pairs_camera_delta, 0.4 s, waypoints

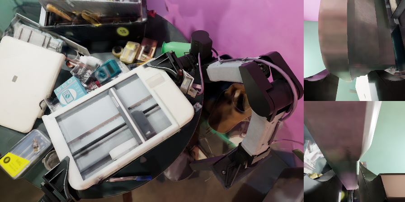R -2 -121 699, -92 37 -12, -4 -40 -91, 21. L -246 187 587, 61 -73 31, 2 40 91, 42. Camera 764, 1 -33 -94

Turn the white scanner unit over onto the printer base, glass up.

R: position x=-6 y=+1 z=+18 rotation rx=-0.6 ry=+0.7 rz=+0.6 grip=-21 | L: position x=+2 y=+9 z=+11 rotation rx=-0.3 ry=+0.6 rz=-0.1 grip=-42
